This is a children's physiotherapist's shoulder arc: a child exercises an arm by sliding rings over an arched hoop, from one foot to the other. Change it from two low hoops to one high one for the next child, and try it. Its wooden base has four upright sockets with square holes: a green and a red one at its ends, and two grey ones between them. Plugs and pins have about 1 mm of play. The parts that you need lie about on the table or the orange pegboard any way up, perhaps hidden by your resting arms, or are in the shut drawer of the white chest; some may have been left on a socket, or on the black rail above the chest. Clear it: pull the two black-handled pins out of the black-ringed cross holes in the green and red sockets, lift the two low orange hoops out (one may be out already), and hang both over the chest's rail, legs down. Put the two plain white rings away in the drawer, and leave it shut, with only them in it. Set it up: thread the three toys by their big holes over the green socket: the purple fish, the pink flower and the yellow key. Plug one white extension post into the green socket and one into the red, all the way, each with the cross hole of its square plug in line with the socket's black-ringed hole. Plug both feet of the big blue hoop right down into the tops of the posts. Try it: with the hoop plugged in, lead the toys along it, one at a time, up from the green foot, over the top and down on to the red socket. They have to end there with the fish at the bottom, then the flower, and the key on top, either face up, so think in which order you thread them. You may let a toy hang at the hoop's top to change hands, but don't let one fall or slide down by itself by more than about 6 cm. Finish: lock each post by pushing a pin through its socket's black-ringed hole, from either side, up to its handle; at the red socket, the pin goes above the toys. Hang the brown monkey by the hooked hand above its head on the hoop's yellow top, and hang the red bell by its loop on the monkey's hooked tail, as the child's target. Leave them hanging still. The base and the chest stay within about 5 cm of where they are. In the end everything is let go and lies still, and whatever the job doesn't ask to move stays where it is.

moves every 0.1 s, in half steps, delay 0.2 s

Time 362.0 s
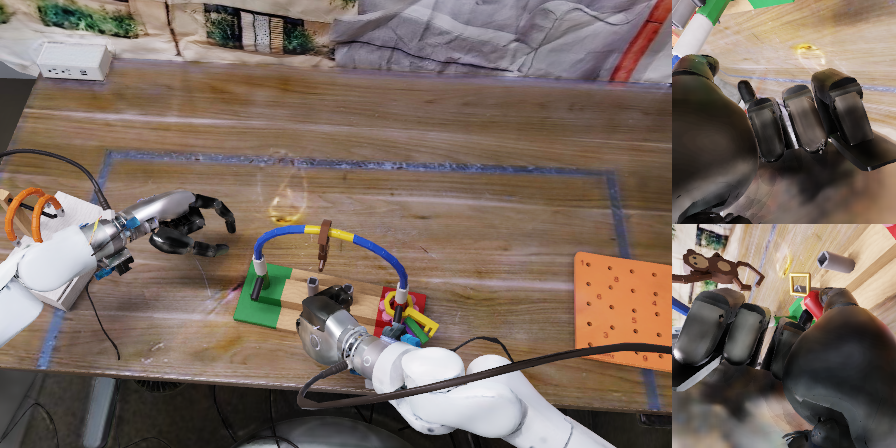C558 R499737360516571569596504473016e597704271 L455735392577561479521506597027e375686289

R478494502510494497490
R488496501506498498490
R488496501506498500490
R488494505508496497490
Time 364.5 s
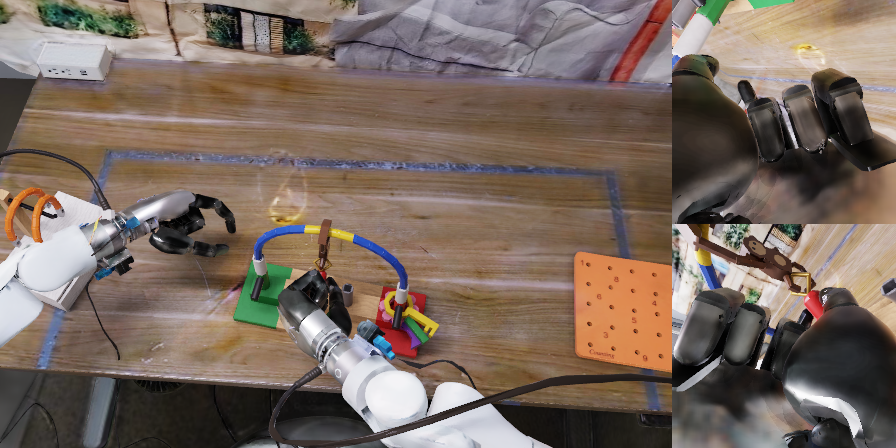C558 R494732371521536591597504476016e593708270 L455735392577561479521506597027e375686289

R500522498514500497490
R500524498514500497490
R502516506522502494490
R500522502512502497490
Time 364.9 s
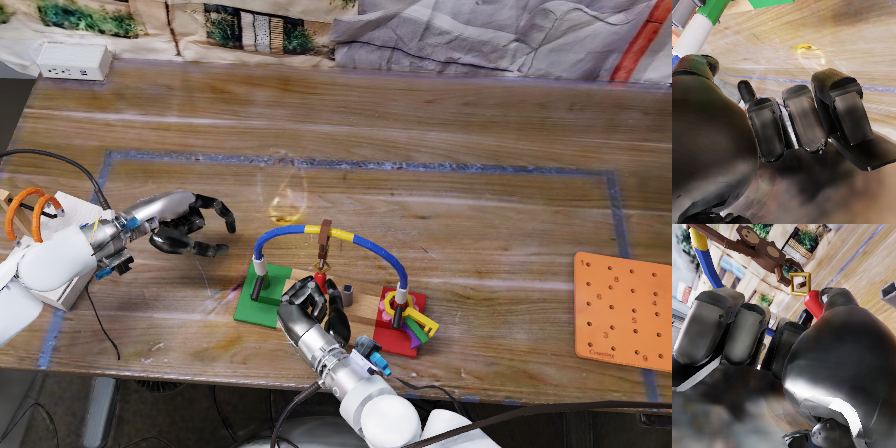C558 R494734372522521595597505477016e593709267 L455735392577561479521506597027e375686289

R498522500512500497490
R500512506522500496490
R502518502512500497490
R502520498e501498510
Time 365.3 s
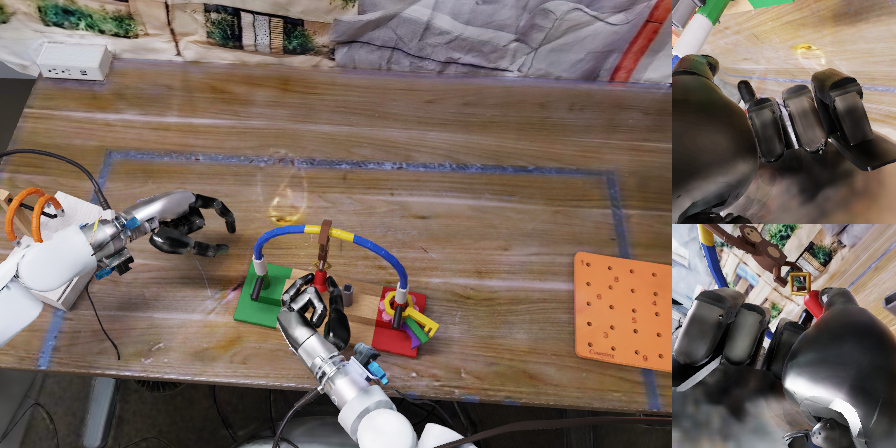C558 R494735374523507597597506477016e592710266 L455735392577561479521506597027e375686289

R500504500e503496512
hold
hold
hold
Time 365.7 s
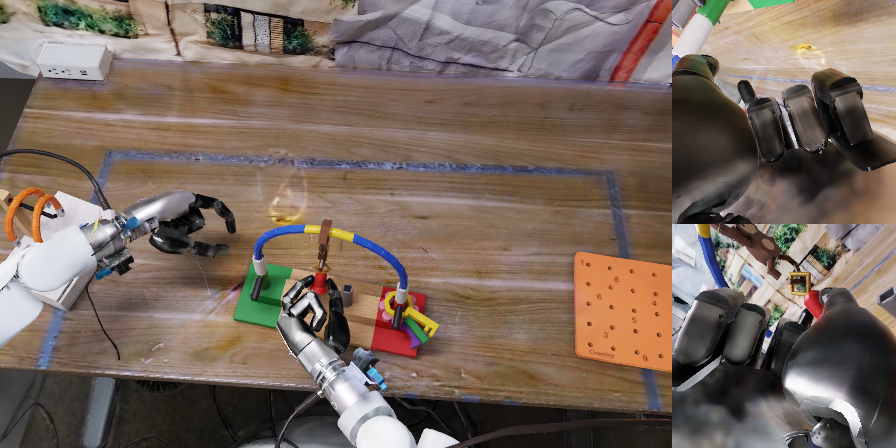C558 R494737373523506597597505477016e591710266 L455735392577561479521506597027e375686289

hold
R502506506
R505510510
R502508506500500500517
R500502502500498500517e505494510
R498498502500498500514e505494510
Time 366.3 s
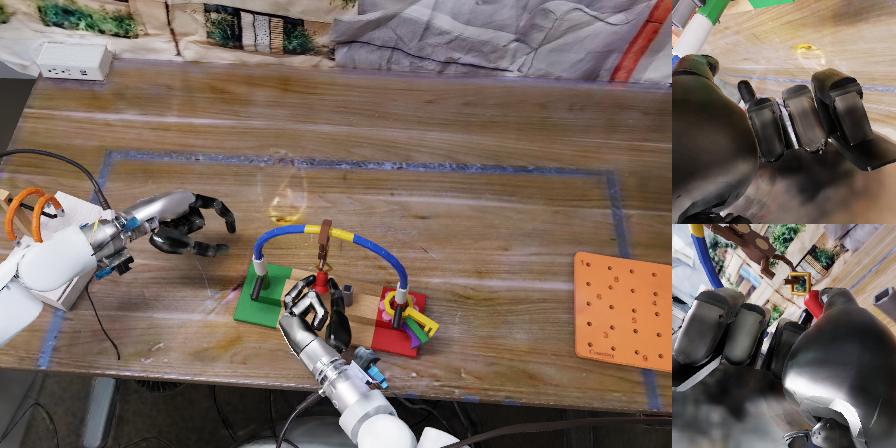C558 R495739374523507597597505477016e591710267 L455735392577561479521506597027e375686289

hold
hold
hold
hold
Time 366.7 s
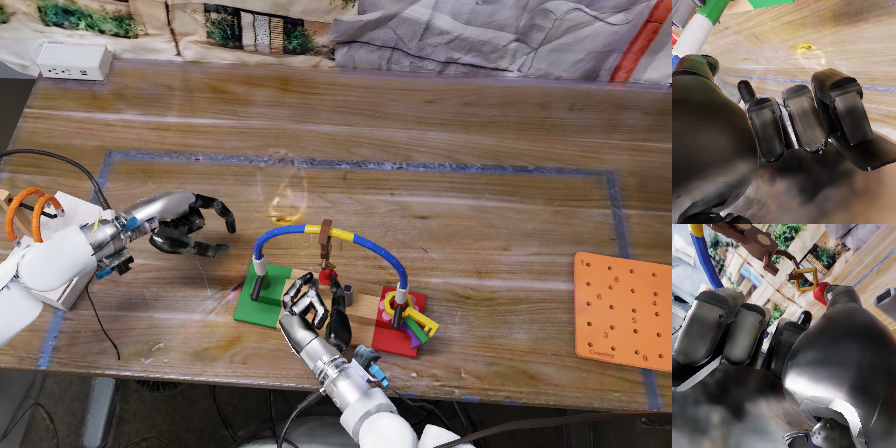C558 R495738375522506597597505478026e592710268 L455735392577561479521506597027e375686289

R500502500500500500517
R500502500500500500517
R500500500500500500510
hold
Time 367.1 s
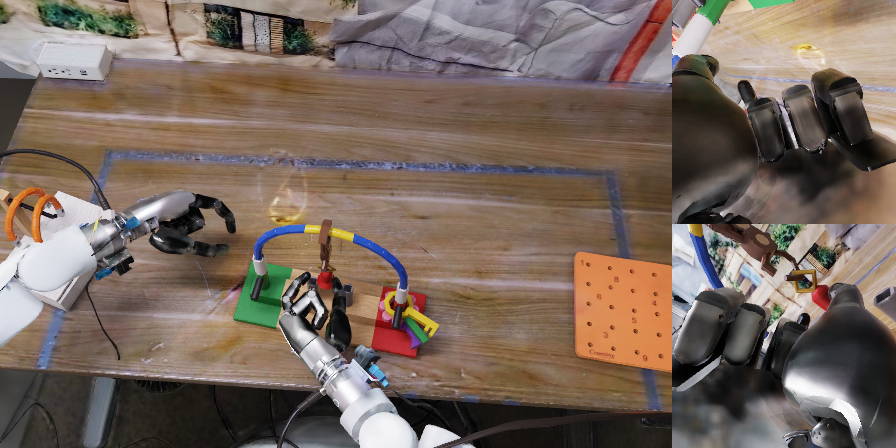C558 R495739374522507597597505478041e592710268 L455735392577561479521506597027e375686289

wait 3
R500500494
R497500486
R494498478
R494500472e506494505
